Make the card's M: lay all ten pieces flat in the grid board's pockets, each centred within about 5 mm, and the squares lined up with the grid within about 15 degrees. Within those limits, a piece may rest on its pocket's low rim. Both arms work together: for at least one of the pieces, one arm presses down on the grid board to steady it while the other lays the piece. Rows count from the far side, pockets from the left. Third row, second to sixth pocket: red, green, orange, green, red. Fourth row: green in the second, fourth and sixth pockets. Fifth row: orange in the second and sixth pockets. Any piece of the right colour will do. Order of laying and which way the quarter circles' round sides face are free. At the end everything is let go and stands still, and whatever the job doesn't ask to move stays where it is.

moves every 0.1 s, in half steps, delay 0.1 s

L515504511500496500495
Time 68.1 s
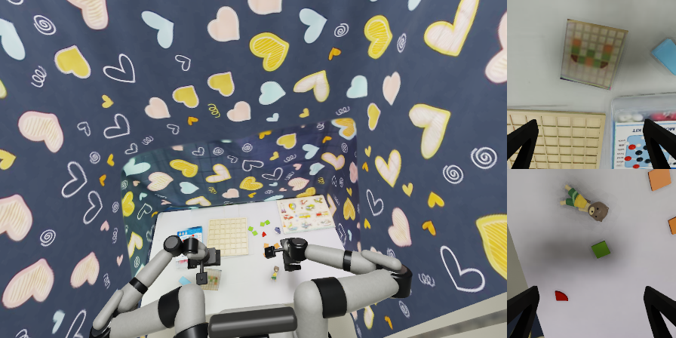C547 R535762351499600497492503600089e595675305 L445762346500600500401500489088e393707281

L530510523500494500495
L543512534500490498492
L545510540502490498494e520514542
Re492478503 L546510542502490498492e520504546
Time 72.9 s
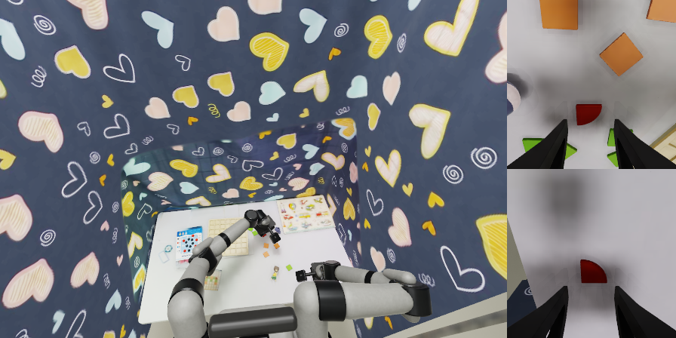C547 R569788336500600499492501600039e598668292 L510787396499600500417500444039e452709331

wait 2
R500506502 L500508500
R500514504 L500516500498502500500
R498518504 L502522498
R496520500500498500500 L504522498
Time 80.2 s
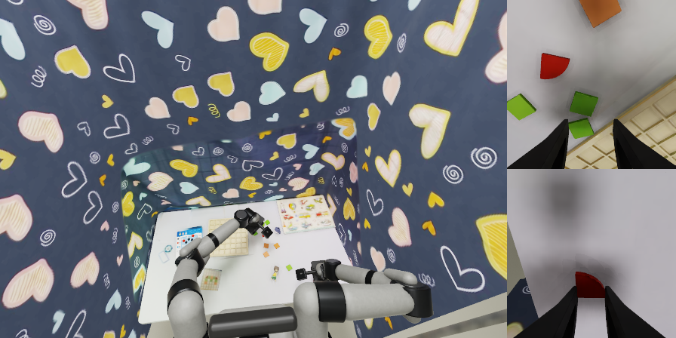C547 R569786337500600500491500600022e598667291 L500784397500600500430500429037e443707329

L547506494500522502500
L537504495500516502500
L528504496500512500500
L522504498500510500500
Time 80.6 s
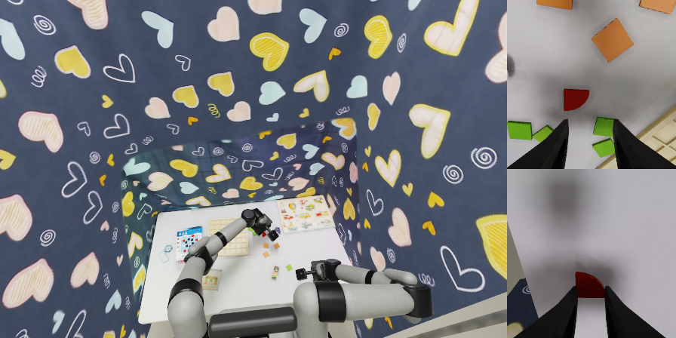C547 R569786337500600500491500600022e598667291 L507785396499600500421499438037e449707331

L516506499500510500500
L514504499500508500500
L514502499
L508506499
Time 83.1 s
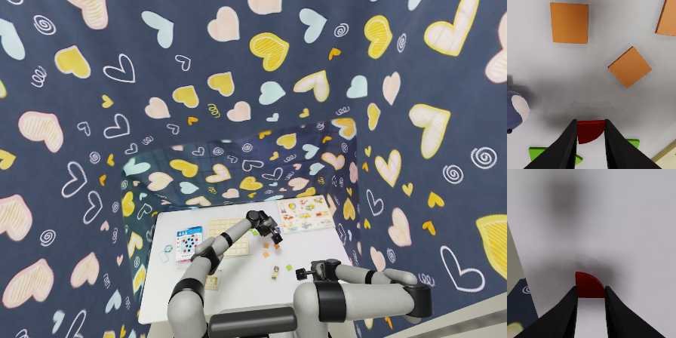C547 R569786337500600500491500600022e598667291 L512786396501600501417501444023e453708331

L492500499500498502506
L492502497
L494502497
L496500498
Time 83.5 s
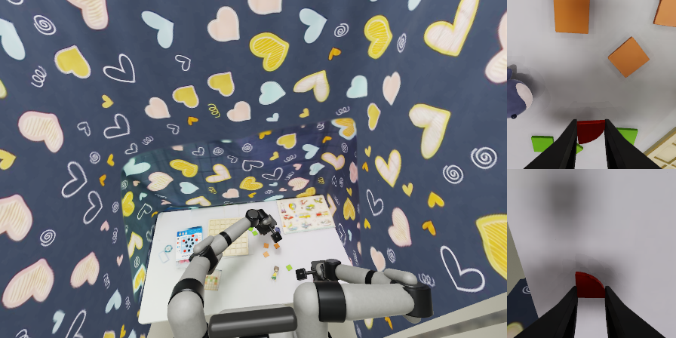C547 R569786337500600500491500600022e598667291 L511786396500600501418501443023e452707331

hold
hold
hold
hold
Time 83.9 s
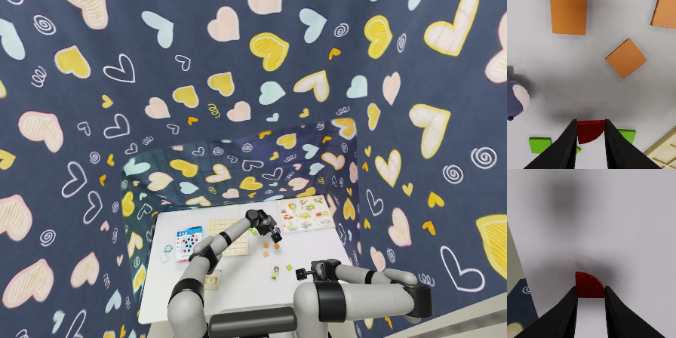C547 R569786337500600500491500600022e598667291 L511786395500600501418500443023e451707331

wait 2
L480496502500492500500
L461490505500482500500
L439492509500476502500
L433494510500474502500
L433496508500474502500
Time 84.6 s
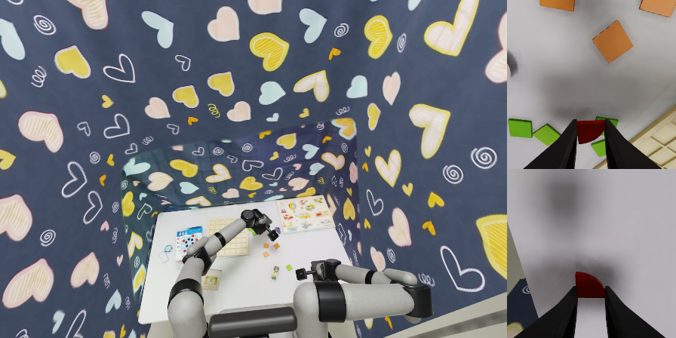C547 R569786337500600500491500600022e598667291 L502784396500600500427500431023e445707330

L435496508500474502500
L437496509500474500500
L437498509500474500500
L437498511502474500500
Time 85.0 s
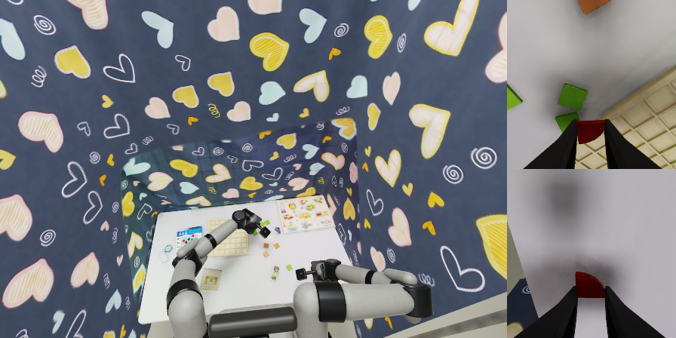C547 R569786337500600500491500600022e598667291 L490784397500600499441499420023e437707327

L437496511502474500500
L439498511500474500500
L439500511500474498500
L439500511502474498500
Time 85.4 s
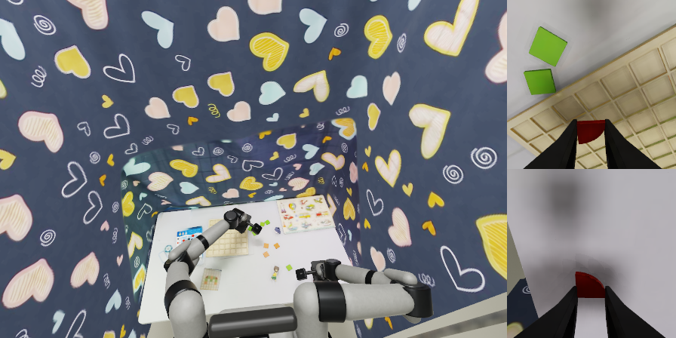C547 R569786337500600500491500600022e598667291 L478783398499600499456499410023e431706325

L439502509502472500500
L439504509500472500500
L441504509500474498500
L439504511502474498500
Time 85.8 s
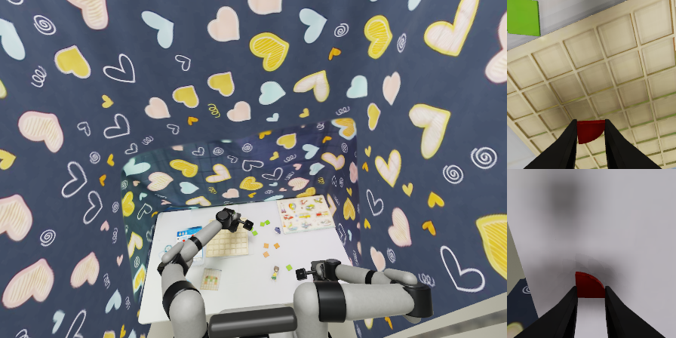C547 R569786337500600500491500600022e598667291 L466784400499600499473499404023e427706323

L437506509502472500500
L445508507502474500500
L455508508502480498500
L461508507500484498500
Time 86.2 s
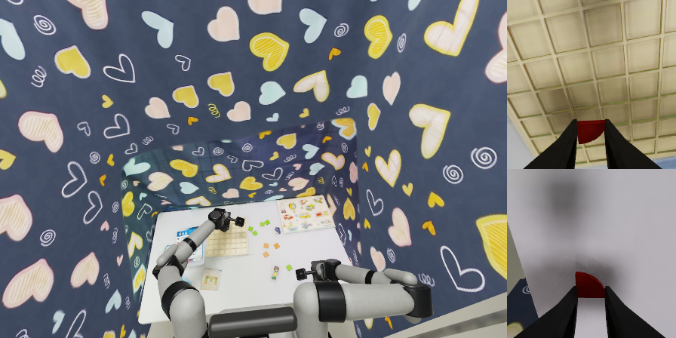C547 R569786337500600500491500600022e598667291 L456785401499600500489499401023e424706321

L465508505500484500500
L469510505500486500500
L478512504500490500500
L482510504502492500500
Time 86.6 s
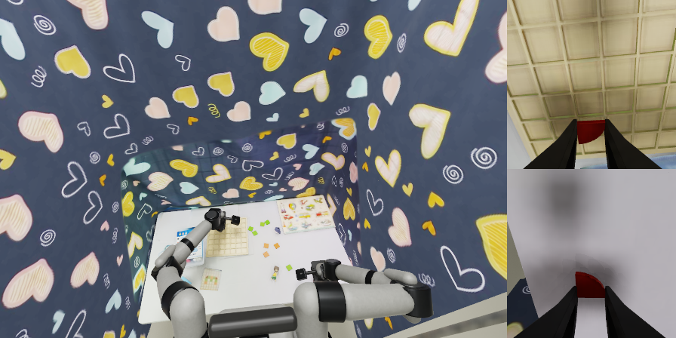C547 R569786337500600500491500600022e598667291 L451786402499600499497499400023e423707321

L486508505502492498500
L490504503
L490506503
L492512503
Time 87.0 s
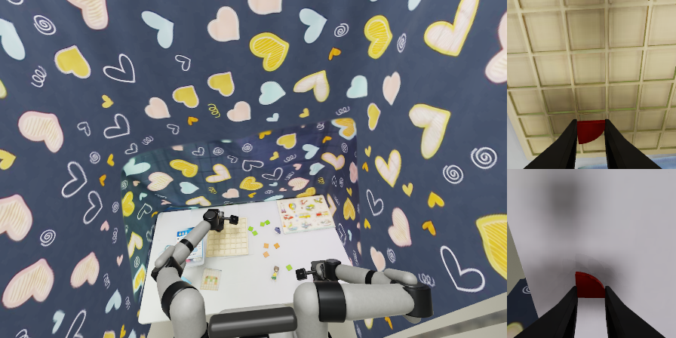C547 R569786337500600500491500600022e598667291 L450786402500600499500499400023e423707321

L496514504
L496514502
L502508504
L501504506
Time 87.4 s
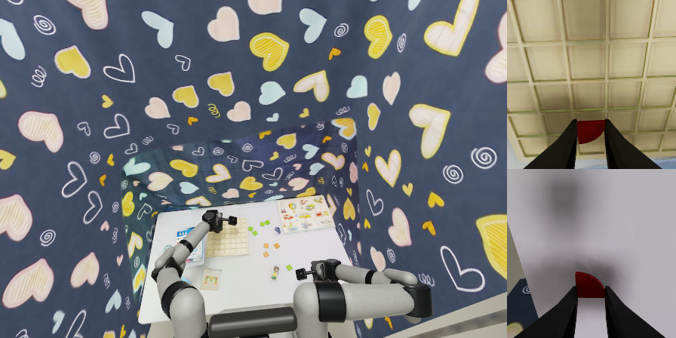C547 R569786337500600500491500600022e598667291 L448789401500600499502499400023e423708320

L499502506
L499502506
L499502506
L499502506
hold
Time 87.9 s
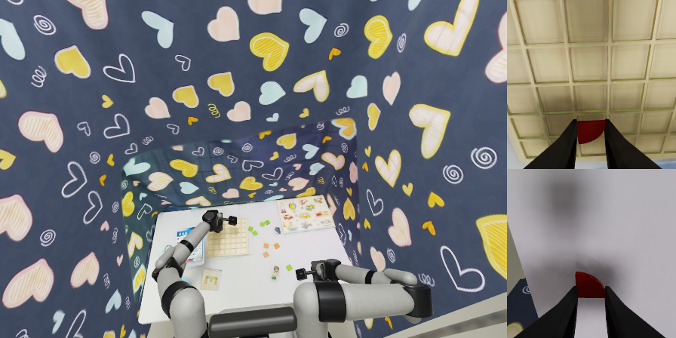C547 R569786337500600500491500600022e598667291 L448789402500600499502499400023e423708321

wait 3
L500500496
L503500492
L503500492
L500500496
L496502496
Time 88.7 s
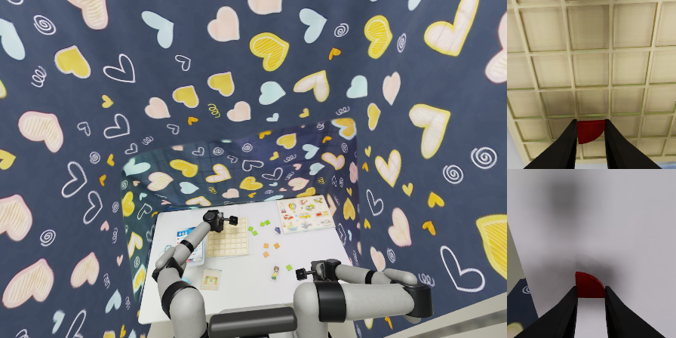C547 R569786337500600500491500600022e598667291 L449788402500600500501500400023e423708320

L498502496
L498502496
hold
hold
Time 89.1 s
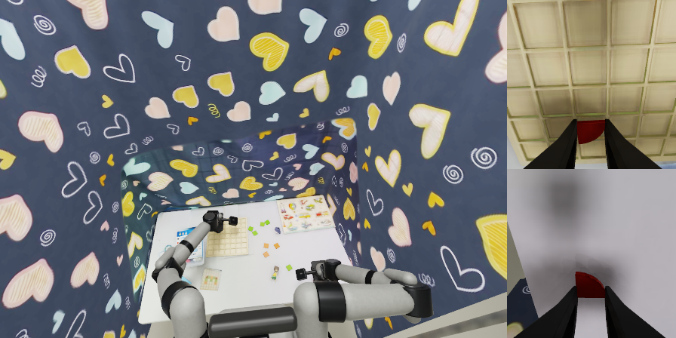C547 R569786337500600500491500600022e598667291 L449789402500600500501500400023e423708320

hold
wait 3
R483500511 L500500500500500500514
R468500523 L500500500500500500508
R449500532 L500488500
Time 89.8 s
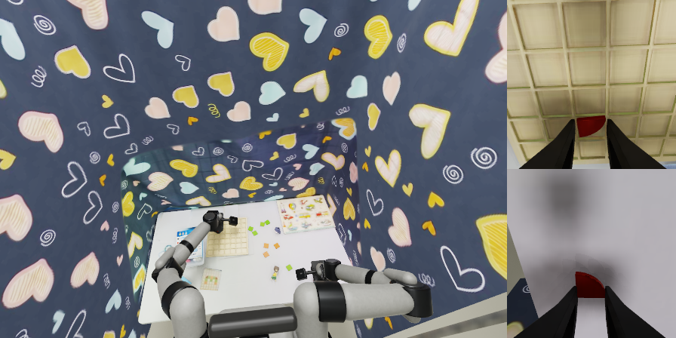C547 R568786339501600500492500600022e598668293 L449789401500600500501500400032e422708320

R438498539 L500478500
R441500535 L496476496502506500500
R443500533500500502500 L491476493504512500500
R445502533 L485480489504516498500
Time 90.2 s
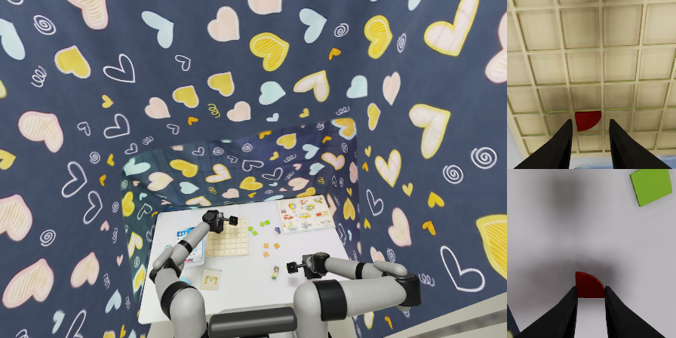C547 R558785346501600501492499600022e596672300 L449785400501600501498501400031e420707319

R445502535 L483482486504518498500
R445502533 L483482486506518499500
R449502534500502500500 L485482485506518497500
R447502533 L485482483506518497495
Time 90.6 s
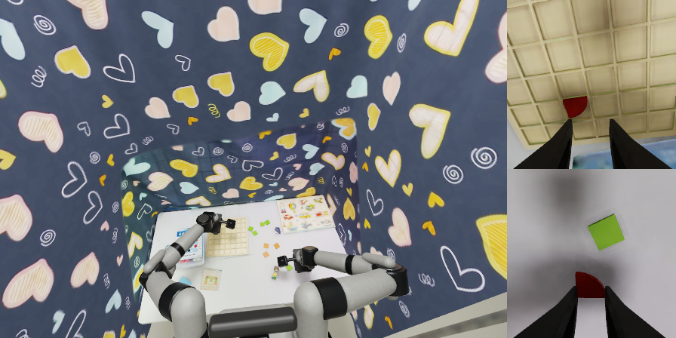C547 R548785353500600501492499600022e593677307 L447782397503600504485504401031e414704314

R445502533 L481482482506518499495
R445500535 L484486480504518498500
R447500535500500502500 L483486482506518499500
R447500533 L485486483506518497500
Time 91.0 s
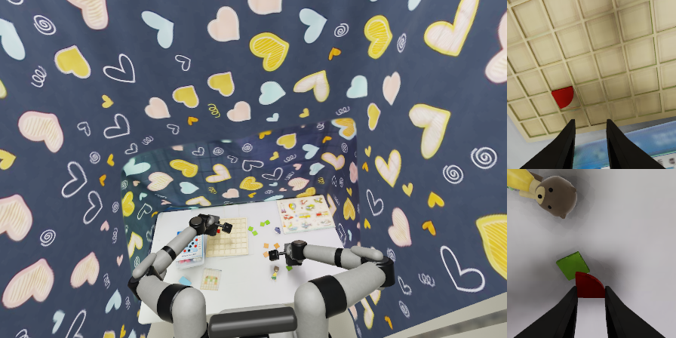C547 R539785360500600502492498600022e589682315 L444779393506600507473509404026e408700310

R447502532 L486486481506518497500
R445502533 L484488480506518499500
R445500533500500502500 L484490479504518498500
R445500533 L484490477504518496495
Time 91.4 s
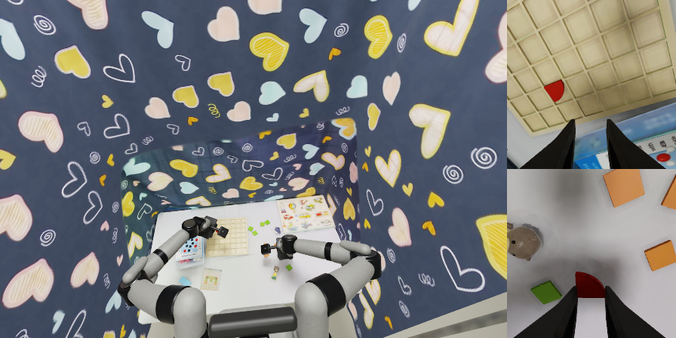C547 R529785367500600502492498600022e583687321 L442777389509599510461513409026e404697305

R445500533 L484490479506518497495
R445500533 L482490478506518499500
R443500533502500502500 L484494477504518498500
R445500535 L484496477504518496500
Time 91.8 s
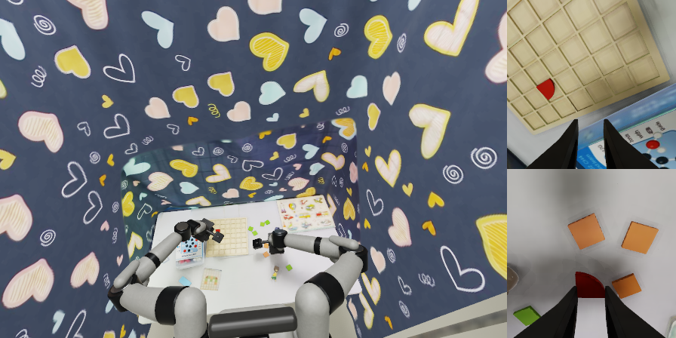C547 R520785373499600502493498600022e576690327 L439774385513598513451518415021e400693301

R447500535 L484496477504518496500
R445500535 L482496476506518499500
R445498535 L484494479506518499500
R443498535502502502500 L484498477506520499500
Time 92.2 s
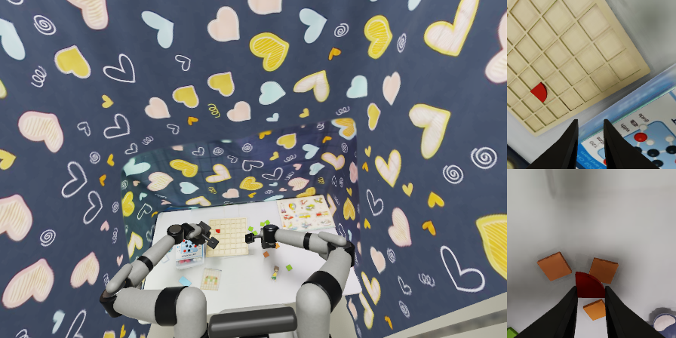C547 R510786381499600503493497600022e567694332 L437773380518597515440523424021e397689296

R443498535 L482500474504520498500
R445500533 L482500474504518498500
R443500531 L482498478506518499500
R443500533 L482498476506518499500
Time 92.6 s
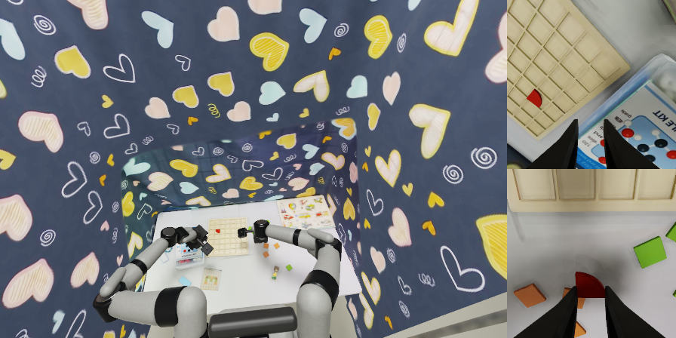C547 R502786388499600503495497600022e559697336 L434773376521596516432526432021e396687293

R441498535 L484500477506518499500
R439498533 L484500477506518499500
R439500531 L484500477504518498500
R437500531 L482500478504520498500e491502485
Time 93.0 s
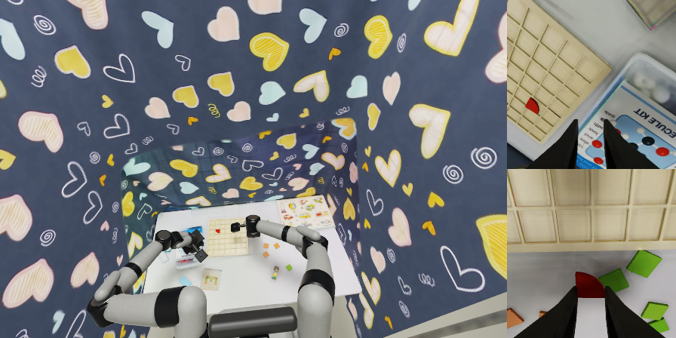C547 R493786395500600504495496600022e548698338 L432773371525595516424530442021e395686290

R439500531 L480500480506518497500e491504485
R441500527502500502500 L482506478506516497500
R448502522 L486508475502516498500
R457504514 L489502485502512500500
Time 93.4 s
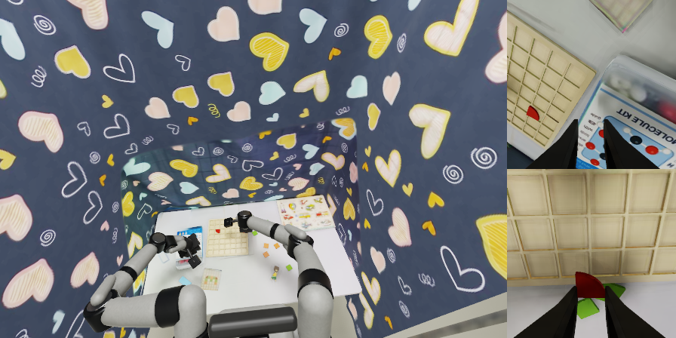C547 R484786402499600505496495600022e536700340 L429774367530594516419534452021e394685288

R465504511 L489500493504510500500
R471502510 L489502493504508500500
R473502508 L491504491502508500500
R475502506 L491502493502506500500
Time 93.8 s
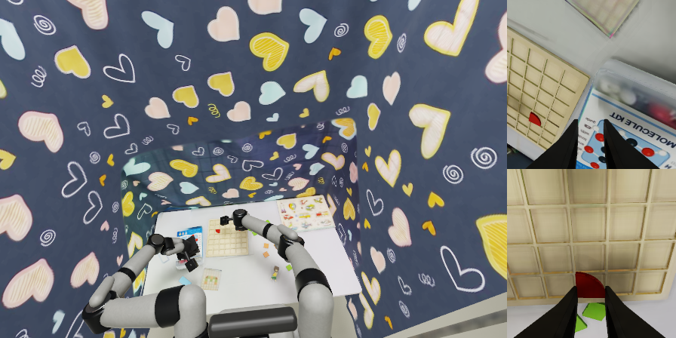C547 R480787404499600505496495600022e529700339 L428774365531594517417535458021e393685287

R480502502 L492500495502506500500
R484502499 L492502497
R490504497 L492502497502504500500
R494508497 L492502495502506500500
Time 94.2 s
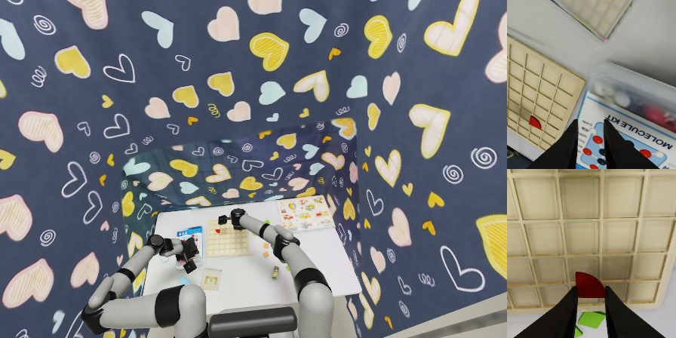C547 R478788405499600505495495600022e526700339 L428774364532593517416536460021e393685287

R494510497 L491504493502506500500
R492510499 L491504493502506500500
R490504499 L492504495
R490500499 L494500499
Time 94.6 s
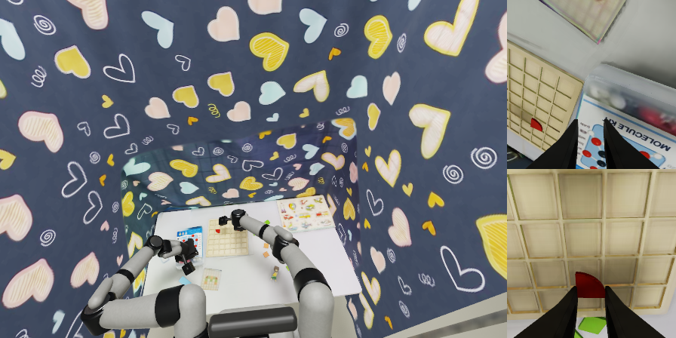C547 R479790405499600504495496600022e525701339 L427775363533593517415537463021e393685286

R492496499 L496498502
R492498499 L494500501
R494498499 L494500501
R494498499 L496500502
R494498499 L498500502
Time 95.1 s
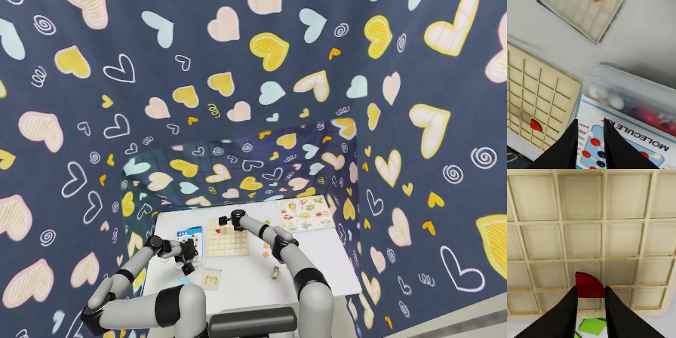C547 R479790405499600504495496600022e525701339 L427775363533593517414537464021e393686286

R494498499
R496498500
hold
hold
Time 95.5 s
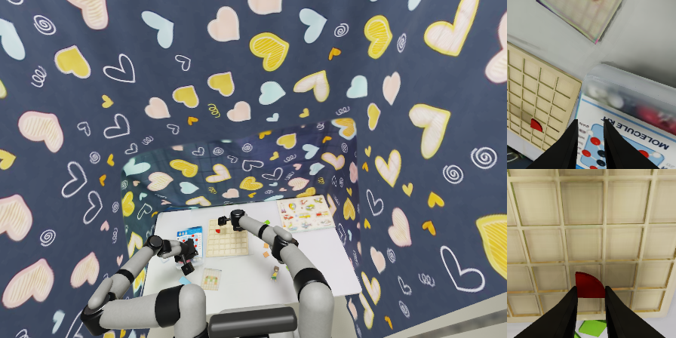C547 R477790404499600504495496600022e525701339 L426775363533593517414537464021e393686286

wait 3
R498498498
R495496493
R494496495
hold
R504502498
R504500500
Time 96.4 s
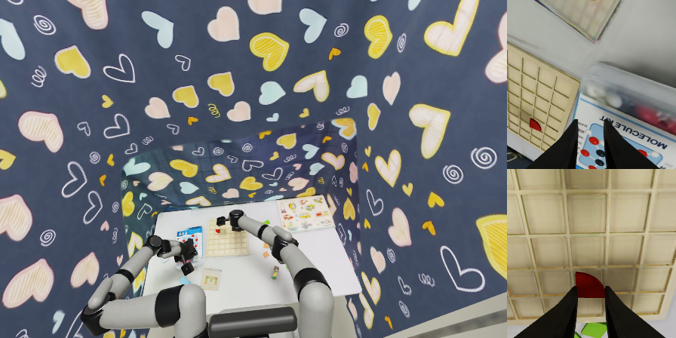C547 R476789404498600504495496600022e525701339 L426775363533593517414537464021e393686286

R506502501
R504502500
hold
R504500498
R508500499
R508500501
R506498503
hold
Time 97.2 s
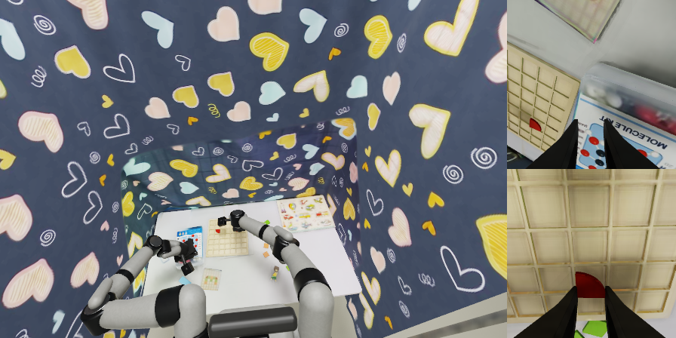C547 R477789404498600504495496600022e526701339 L426775363533593517414537464021e393686286

hold
hold
hold
R500500500500500500514
R500500500500500500507
